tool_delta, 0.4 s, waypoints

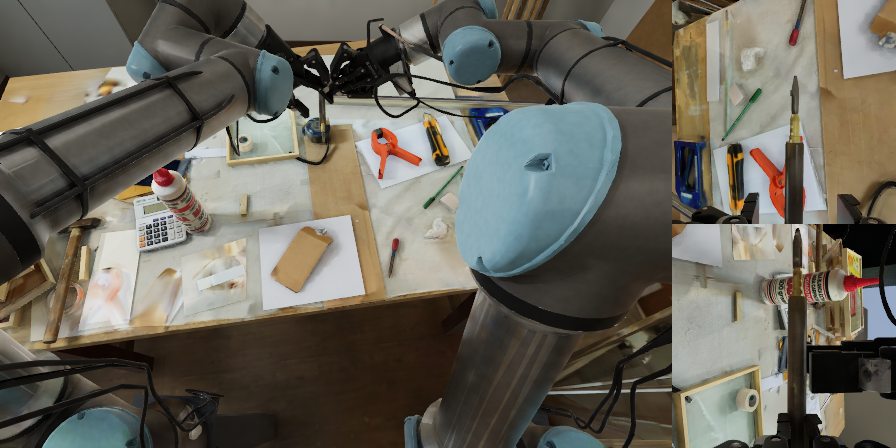R -30 520 580, -86 51 -4, -50 -86 -2, 12. L -46 517 535, 57 82 3, -82 57 -4, 55. Camera 766, -2 89 46, 100 2 0

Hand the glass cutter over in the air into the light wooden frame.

R500505501500500500488
